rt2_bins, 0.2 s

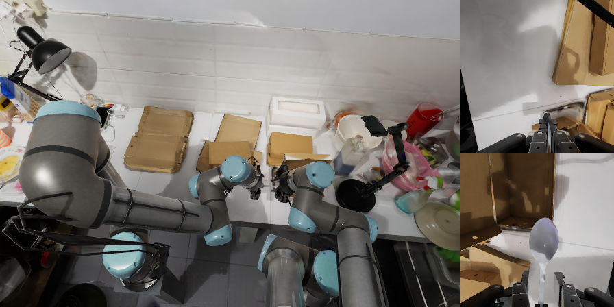R 312 -160 133, 33 26 -91, -94 1 -34, 34. L 312 -104 130, 32 -34 -89, 94 0 34, 6. Camera -165 -1 1015, 57 2 -82, 7 -100 2

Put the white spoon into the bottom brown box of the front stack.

0 129 129 126 128 128 128 155 128 128 128 128 128 128 254
